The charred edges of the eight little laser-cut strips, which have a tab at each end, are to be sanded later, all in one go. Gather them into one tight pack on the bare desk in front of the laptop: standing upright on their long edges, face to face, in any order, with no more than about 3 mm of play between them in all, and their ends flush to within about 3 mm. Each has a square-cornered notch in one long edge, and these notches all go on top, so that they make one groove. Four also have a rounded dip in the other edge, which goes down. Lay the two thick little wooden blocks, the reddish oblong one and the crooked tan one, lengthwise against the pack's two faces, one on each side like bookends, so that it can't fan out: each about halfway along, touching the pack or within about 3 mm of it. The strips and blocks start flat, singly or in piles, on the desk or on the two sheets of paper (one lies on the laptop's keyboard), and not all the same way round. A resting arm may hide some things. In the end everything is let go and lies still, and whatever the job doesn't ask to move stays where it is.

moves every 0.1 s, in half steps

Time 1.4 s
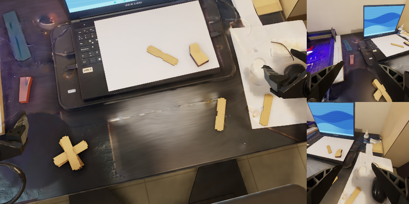C572 R572668331463560571590502544082e587650209 L426664299506559581600500493083e461651183

Le479488481
Le458474466
L501504496e448466459
L501506496e447462461
L503506497e448460465
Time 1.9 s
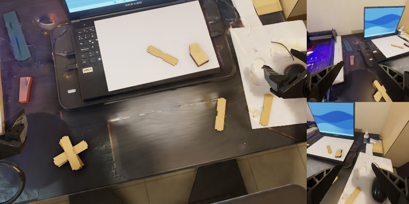C572 R572668331463560571590502544082e587650209 L425663300505558581600499494082e452645176

L503506497e447458467
L502508494e439450467
L502508494e435442467
L501508496e432436471
L501506498e430432474
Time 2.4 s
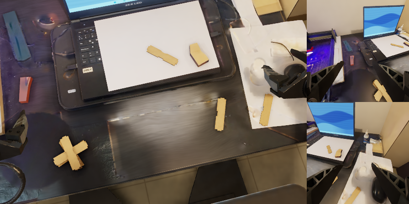C572 R572668331463560571590502544082e587650209 L425663299506558581600501493082e442636170

L501504498e431428479
L501504498e432426483
L501504498e433422488
Le433420494
Le435420501
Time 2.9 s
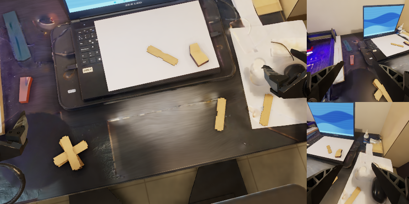C572 R572668331463560571590502544082e587650209 L425663299506559581600501492082e429621167

Le438418506
Le438418510
L504504501e441416515
L504504501e443416522
L504504501e456432522
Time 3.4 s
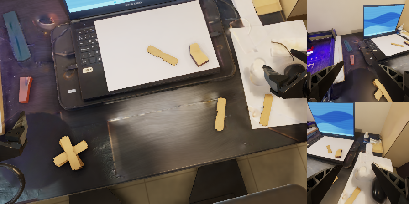C572 R572668331463560571590502544082e587650209 L425664299506559580600501492082e419607168

L504502501
L503498505
L500496506
L501498504
hold
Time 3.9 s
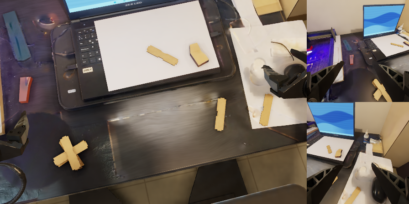C572 R572668331463560571590502544082e587650209 L426664299506559580600500493082e416603170

hold
Re527488494
Re552474487
R499504496e560466487
R499504497e564460488
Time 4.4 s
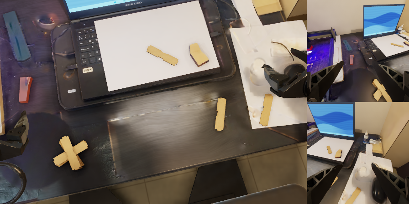C572 R572668331463560571590503544082e595646207 L426664299506559580600500493082e416602170

Re572454491
R501506496e575448494
R501506498e578442497
R501504498e579438501
R501506498e576434505
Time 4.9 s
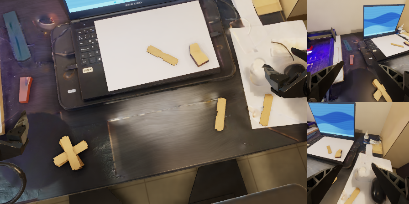C572 R572667331463560571589501545082e607637206 L426664299506559581600500493082e416602170

R499506497e574430510
R499504497e573426514
R499504497e569424519
Re564424522
Re561422527
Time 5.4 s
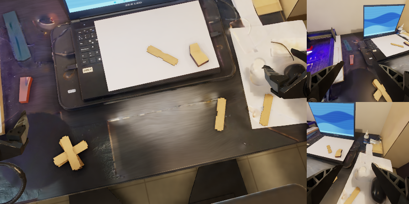C572 R572668331463560571589501545082e621623209 L426664299506559581600500493082e416602170

Re559420533
Re554418535
Re548418540
Re545418545
R496502501e534432540
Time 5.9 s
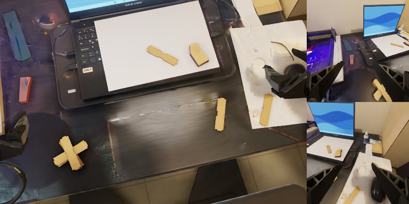C572 R573668331464560571589501545082e630609214 L426664299506559581600500493082e416602170

R496502501
R495500503
R495500503
hold
hold
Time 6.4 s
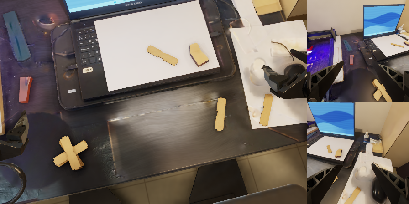C572 R572668331463560571590502544082e632605217 L426664299506559581600500493082e416602170

hold
hold
hold
hold
hold
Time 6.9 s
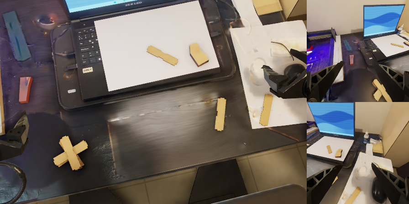C572 R572668331463560571590502544082e633604217 L426664299506559581600500493082e416602170

R502500501491500495460 L495504509492496500460
R503500499483500493460 L490508520485492502460
R497494503489500495468 L495500524489494503467
R497496503482500490487 L504506522485492502486
R498498499473500485495e509504553 L506516521475488499495
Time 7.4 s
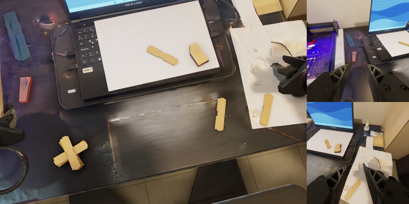C572 R573670330468572561590504543037e634604223 L423666302499569573600500501036e410603178

R496490505485498489500e507502540 L509506519484494499500
R494494505488502492500 L511506512487494502500
R498504499482508490500 L516520501481490500500
R496502499482506490500 L522516503481494500500
R492506493485508493500 L521514498484494499500
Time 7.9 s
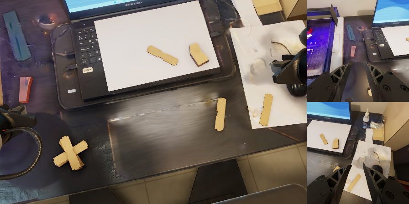C572 R572670330479585548593502537036e636601237 L427671304494581558599499512036e401595195

R486510490489510495500e504466549 L521514494485494500500
R480514483489510496500e502462553 L521516492485494500500
R483516482487510494500 L524518491484494499500
R483514482489510495500 L522516490485496500500
R479514479490508497500 L518516489487498500500
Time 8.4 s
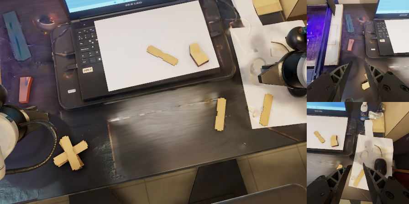C572 R568673326487590541596502527036e636594250 L432675301492588546598500519036e398584210

R479516479490506497500 L517516486490496499500
R481516480490506497500 L517514486490496499500
R481516480490508497500 L519514487488496498500
R481514480490508497500 L518512489490496499500
R479514479492506498500 L516512488492496500500
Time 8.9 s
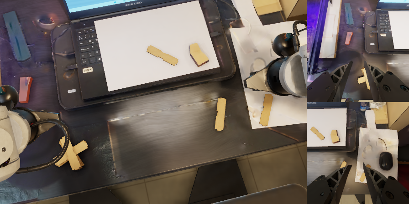C572 R564676322491593535598502519036e634589260 L436678299491592538597500523036e398579219

R481516480492506498500 L517514486490496497500
R482518478490506497500 L517514484490496497500
R483516480492506498500 L515512486492496500500
R483516482492506498500 L517512486492498498500
R483516480492506498500 L517512486490498497500
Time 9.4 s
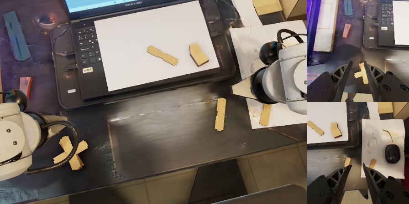C572 R558680317495596528599501512036e628584272 L440682294492595530596500528036e399577227

R483514482492506498500 L517512486490496497500e508488530
R483514482492508500500 L515512486492496498500
R483514486492508500500 L515512484492496498500
R484516485492506500500e471482539 L516514482490494497500
R484516485494506498500e469480539 L515512484490496497500
